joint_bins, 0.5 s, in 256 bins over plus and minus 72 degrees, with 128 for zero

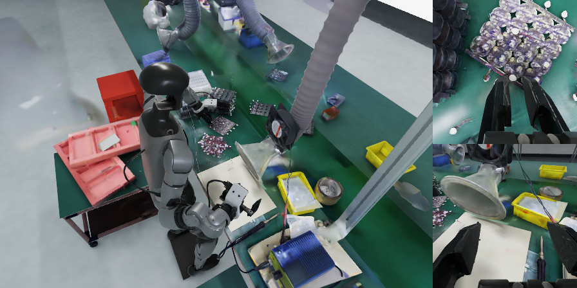R joints 15 -17 -71 -39 24 48 80, 171 -279 162, 89 39 -25, 39 -92 -3, 80. L joints -49 97 -68 -15 -80 25 -5, 265 227 17, 47 -29 -83, -51 -86 1, 17. Camera -109 -632 892, 28 60 -74, 90 -43 0

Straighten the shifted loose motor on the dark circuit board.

128 128 128 128 128 128 128 255 128 128 128 128 128 128 128 46
